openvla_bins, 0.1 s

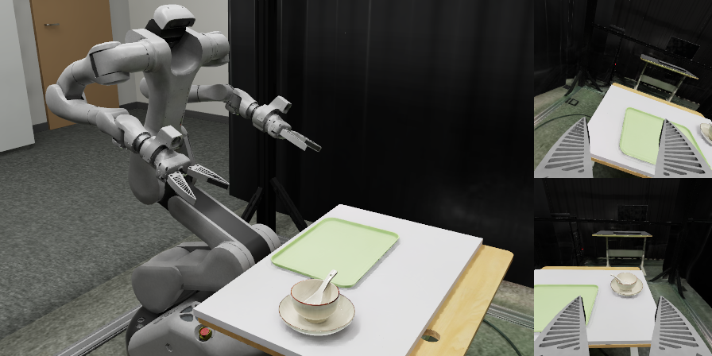R -150 39 1389, 76 52 -38, -57 27 -77, 119. L 151 -104 1799, 77 53 -37, -44 1 -90, 119. Base. Camera 750, 0 -94 -34

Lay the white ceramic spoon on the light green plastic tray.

128 128 128 128 128 128 253 128 128 128 128 128 128 253 132 127 128
